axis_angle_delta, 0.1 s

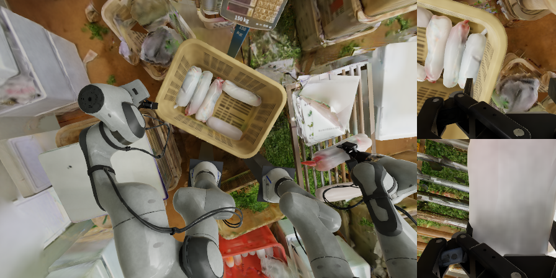R 221 -468 188, -1 6 -100, 84 54 2, 82. L 382 519 287, 0 -1 -100, 11 99 -1, 87. Camera 391 242 1051, -18 -2 -98, 9 -100 0

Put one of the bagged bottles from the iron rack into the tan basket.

right position: 4.5 5.3 0.5; rotation: 0.06 0.04 1.00 0.9; gripper: 4.3
left rotation: 0.05 0.16 0.99 0.1; gripper: 8.8
